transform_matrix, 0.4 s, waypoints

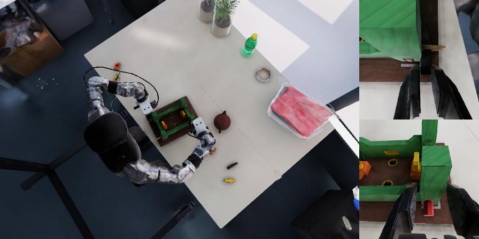R 343 -73 66, 16 85 -49, 98 -19 0, 35. L 190 92 42, -9 -59 -81, -99 16 0, 13. Camera 107 -282 1257, 15 21 -97, 79 -61 -1
right matrix: 0.089 0.982 0.164 0.343 0.487 -0.187 0.853 -0.073 0.869 0.004 -0.495 0.066; gripper: 0.035
left matrix: -0.128 -0.988 -0.089 0.190 -0.796 0.155 -0.585 0.092 0.592 -0.004 -0.806 0.042; gripper: 0.013

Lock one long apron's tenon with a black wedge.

right matrix: 0.102 0.979 0.179 0.339 0.484 -0.206 0.850 -0.095 0.869 0.000 -0.495 0.078
left matrix: -0.123 -0.989 -0.088 0.190 -0.790 0.151 -0.594 0.092 0.601 -0.004 -0.800 0.042; gripper: 0.000
